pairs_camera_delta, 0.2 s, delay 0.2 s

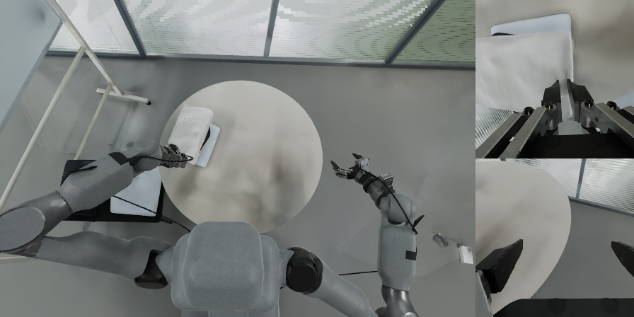R 436 -4 1083, -29 -55 78, 94 -33 12, 100. L -251 -12 1098, 9 -1 100, -30 95 4, 9. Camera 1186, 1 -31 -95

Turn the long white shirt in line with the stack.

L: position x=+3 y=+1 z=+0 rotation rx=+0.0 ry=-0.2 rz=+0.0 grip=-9
